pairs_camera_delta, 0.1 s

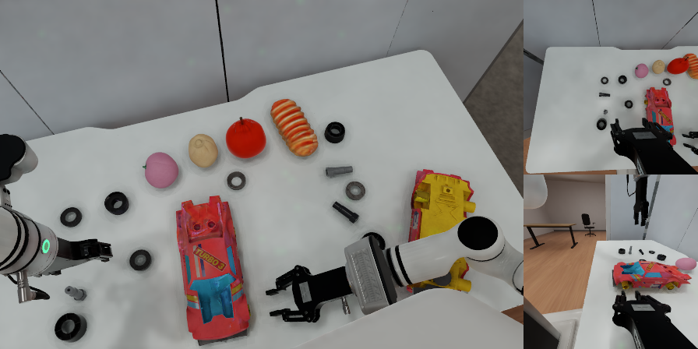R 24 213 679, -84 37 39, -19 -88 44, 30. L -254 121 566, -5 29 95, 96 -25 13, 62. Camera 748, 0 -45 -89

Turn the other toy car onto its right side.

R: position x=-4 y=+3 z=+5 rotation rx=+0.0 ry=-0.5 rz=-0.3 grip=+1 | L: position x=+0 y=+0 z=+0 rotation rx=+0.0 ry=+0.0 rz=-0.1
